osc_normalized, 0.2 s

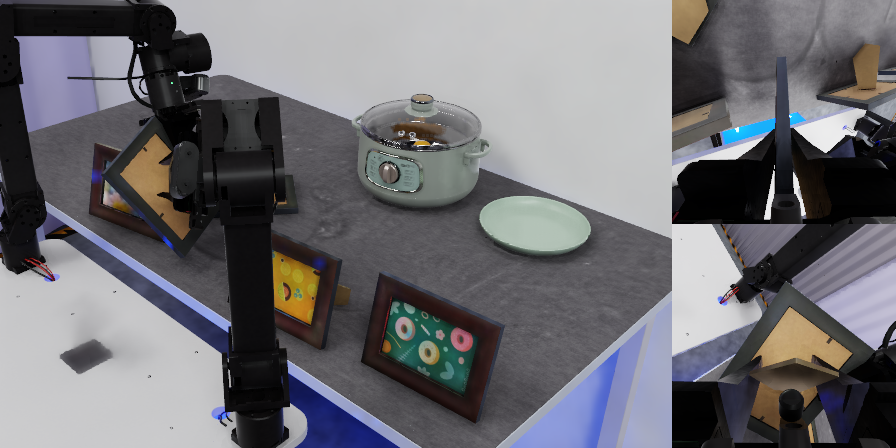R 160 84 181, -20 91 -37, 50 42 76, 49. L 235 144 171, -15 -46 -88, 3 -89 46, 14. Camera -496 -897 772, 63 59 -50, 68 -73 1

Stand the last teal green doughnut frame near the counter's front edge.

[0.000, 0.001, -0.008, -0.005, -0.001, -0.001, 0.85, -0.004, -0.002, -0.002, 0.000, 0.000, 0.000, 1.00]
